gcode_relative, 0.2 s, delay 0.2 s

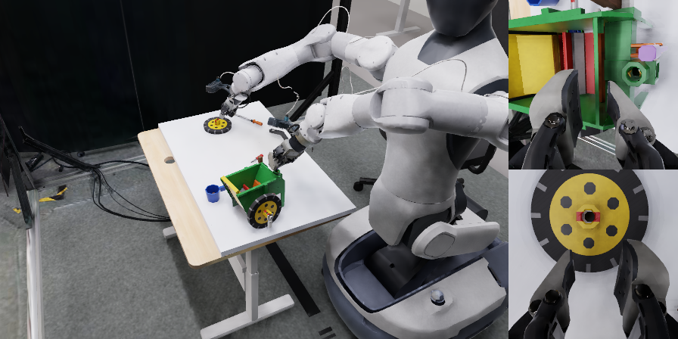R 382 -706 68, 27 -45 -85, -86 -51 -1, 34. L 396 -212 158, 48 -37 -80, -87 -8 -48, 19. Camera 880 695 971, -32 -71 -63, -91 41 0

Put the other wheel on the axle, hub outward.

T1 G91 G1 X3.4 Y-4.0 Z-1.4 A0.2 B1.2 C-1.1 S33.9
T2 G91 G1 X-0.3 Y-0.3 Z0.0 A0.0 B0.0 C0.0 S18.1
